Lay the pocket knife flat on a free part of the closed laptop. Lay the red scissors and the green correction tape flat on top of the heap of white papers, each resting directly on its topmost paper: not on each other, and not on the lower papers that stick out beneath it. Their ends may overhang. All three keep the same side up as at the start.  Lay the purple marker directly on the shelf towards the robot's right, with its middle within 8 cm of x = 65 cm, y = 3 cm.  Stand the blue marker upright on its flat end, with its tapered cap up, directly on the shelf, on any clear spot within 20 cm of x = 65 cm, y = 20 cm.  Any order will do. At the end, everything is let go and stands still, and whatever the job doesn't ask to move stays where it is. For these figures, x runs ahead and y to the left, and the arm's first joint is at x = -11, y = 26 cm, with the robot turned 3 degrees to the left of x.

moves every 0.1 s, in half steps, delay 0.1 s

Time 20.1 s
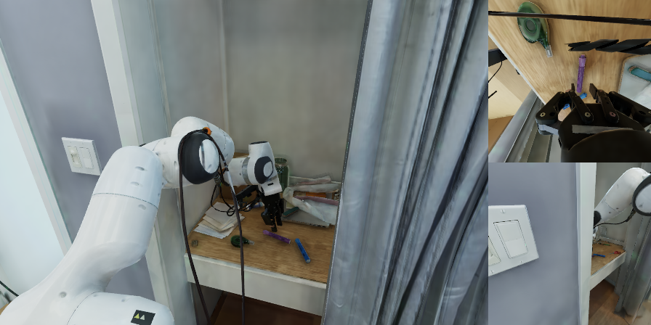C525 R527677474521597485557501582040e457565390

R503502506
R503502506
R505518507
R507532508501498498500
R507546508
R509552509
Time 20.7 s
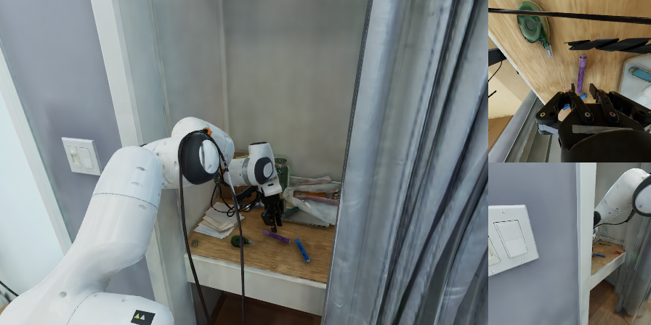C525 R527679474521597485556501583040e457565390

R508550511
R507542513
R507530513
R507524513
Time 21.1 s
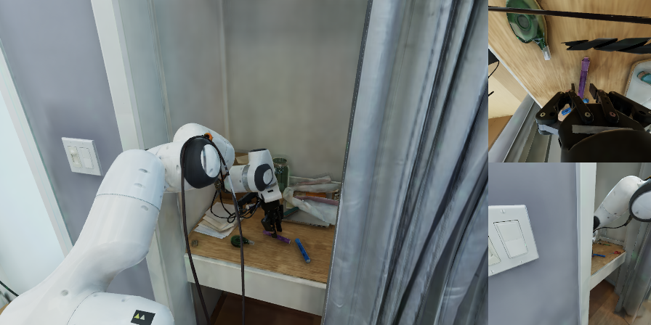C525 R527685474521596484555501583040e457569392

R507524513
R507526513
R507528513
R506526510
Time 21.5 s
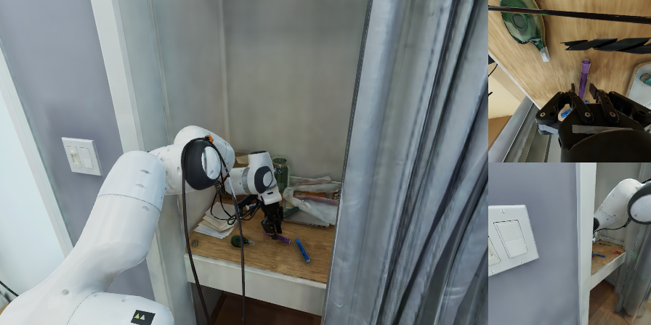C525 R527687474521596484555501583040e457570392

R506520510
R505514512
R505510512
R505510512
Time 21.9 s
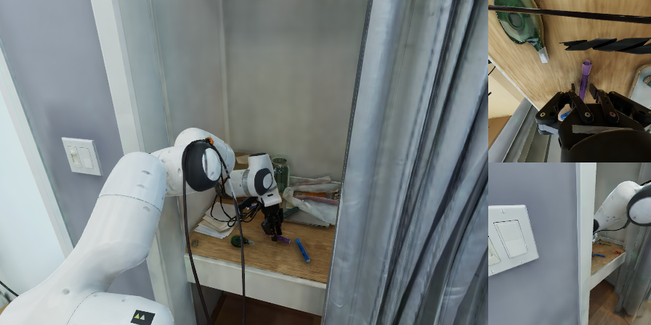C525 R528688474522596484555501583040e458571393

R504510509
R503508506
R501506503
R499502502
